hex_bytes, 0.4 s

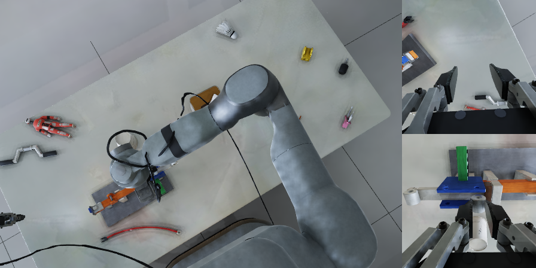R -179 1212 165, -6 99 9, -87 -1 -50, 20. L -561 1176 37, 21 97 12, -98 21 0, 44. Camera 1365, 0 97 24, 100 0 0

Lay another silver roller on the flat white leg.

801801831800800800FFF8008008008008008008E4
